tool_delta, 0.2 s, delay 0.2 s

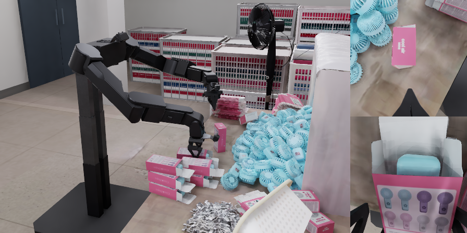R 107 770 1619, 4 98 18, -21 18 -96, 92. L 216 653 1924, 10 83 -55, -98 -2 -21, 0. Camera 866, 0 34 94, 100 0 0

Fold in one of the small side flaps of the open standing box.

R495500519499498500499 L500500500
